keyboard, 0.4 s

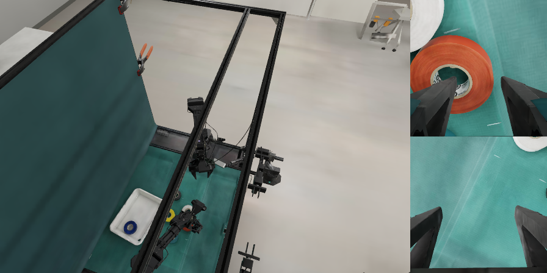R -19 1252 603, 4 91 -41, -99 -4 -17, 65. L -87 1430 361, 0 100 1, 85 0 -52, 39. Camera 1459, 0 82 58, 100 0 0

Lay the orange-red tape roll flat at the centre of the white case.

L> a1 f9 x39
